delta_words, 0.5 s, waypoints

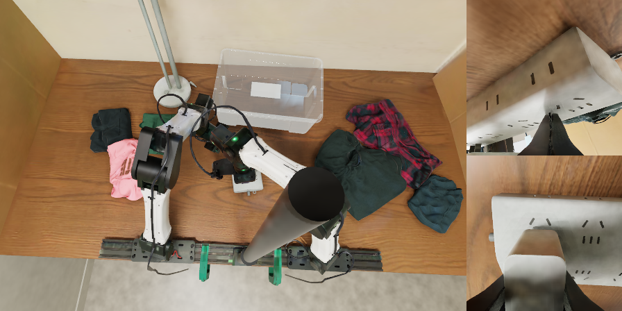R 43 854 267, 10 100 -1, -11 2 99, 30. L 8 889 380, 71 68 -17, 48 -30 82, 0. Camera 935, 1 93 36, 100 -1 0

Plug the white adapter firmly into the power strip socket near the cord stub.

R right 11 down 18 near 7 tipnear 1 close 30 L left 10 down 27 near 10 tipnear 3 tipleft 5
